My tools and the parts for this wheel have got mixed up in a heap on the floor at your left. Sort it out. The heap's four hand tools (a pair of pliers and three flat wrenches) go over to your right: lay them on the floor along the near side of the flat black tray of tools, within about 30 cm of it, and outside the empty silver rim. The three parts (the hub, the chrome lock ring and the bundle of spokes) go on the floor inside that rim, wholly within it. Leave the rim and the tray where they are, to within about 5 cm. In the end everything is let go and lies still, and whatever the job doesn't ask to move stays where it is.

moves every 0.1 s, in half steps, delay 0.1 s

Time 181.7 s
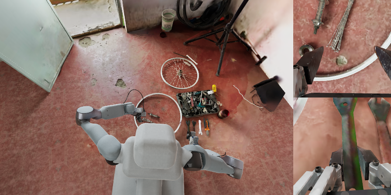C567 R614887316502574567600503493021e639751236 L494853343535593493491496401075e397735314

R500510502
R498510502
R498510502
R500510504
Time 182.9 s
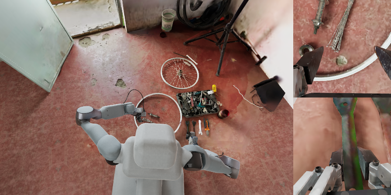C567 R614893316502575567600503493021e637755236 L494853343535593493491496401075e397735314

hold
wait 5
R500500502500500500518
R500500500500500500518
R500500500500500500516
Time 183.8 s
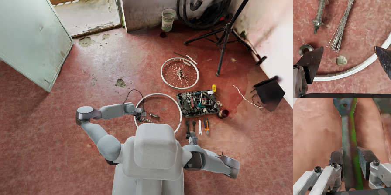C567 R614893317502574567600503493028e636755236 L494853343535593493491496401075e397735314

R500500498500500500505
hold
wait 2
R500476498
R500450498
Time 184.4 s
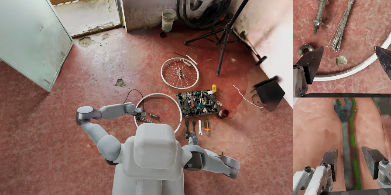C567 R614891317502574567600503494038e638753236 L494853343535593493491496401075e397735314

R502424500500500500507
R496410500500500500507
R492402501500500500512
R488400499500498502508
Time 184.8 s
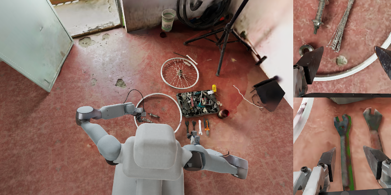C567 R615875317503574567600502493046e644739237 L494853343535593493491496401075e397735314

R490404499500498502512
R494406501500500502508
R492444501500500502506
R492482499
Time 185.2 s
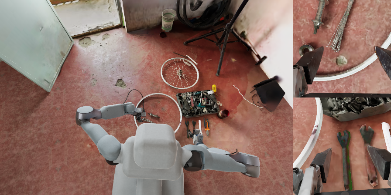C567 R615859317502574568600503493057e648726240 L494853343535593493491496401075e397735314

R496500496
hold
hold
hold
